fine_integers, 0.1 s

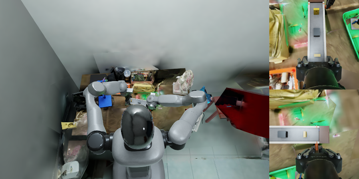R 407 -154 40, 16 -5 -99, -26 -97 1, 11. L 504 34 25, -6 -25 -97, -97 26 0, 65. Camera -193 9 1502, 49 -1 -87, -6 -100 -2
40659,-15355,4015,30778,-4004,2525,1123,50401,3414,2525,17781,-23262,2362,6504

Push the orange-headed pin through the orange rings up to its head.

41145,-15408,4037,30854,-4186,2575,3048,50043,3112,2442,17756,-23260,2339,8804
